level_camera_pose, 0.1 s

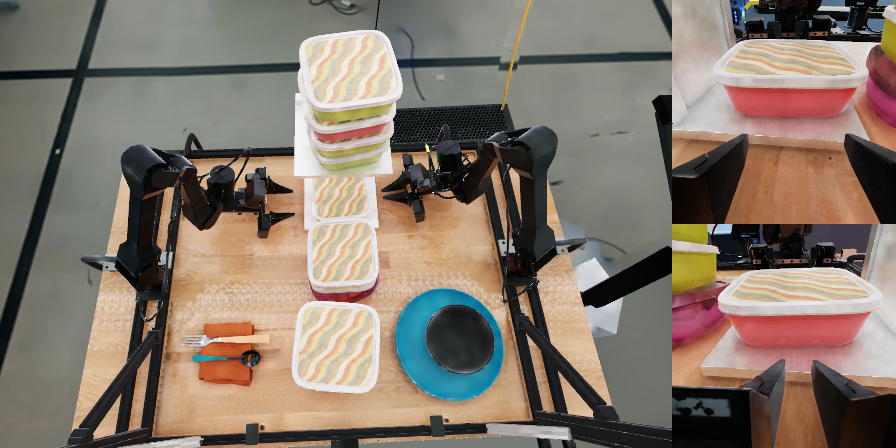R 140 931 478, -96 26 -11, -11 4 99, 17. L -124 925 447, 96 27 11, 12 -1 -99, 65. Camera 968, 0 92 38, 100 0 0
R535733369404526489489504599017 L469731362596527511512499401065

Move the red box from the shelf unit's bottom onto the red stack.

R535733370404526488489504599017 L469732362596527511512499401066
